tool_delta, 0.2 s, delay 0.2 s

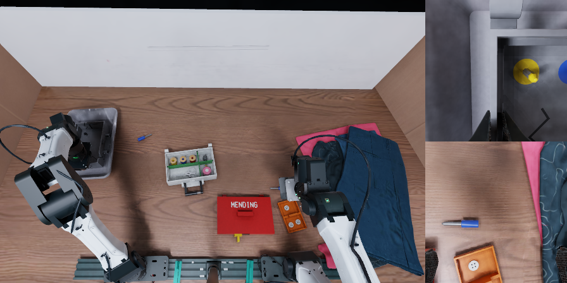R 292 716 210, 22 85 47, 97 -25 1, 88. L -480 821 309, -22 97 -5, -9 3 100, 7. Camera 876, 1 89 45, 100 -1 0

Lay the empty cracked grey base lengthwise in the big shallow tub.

R500500500500500500501 L505510507498503497493
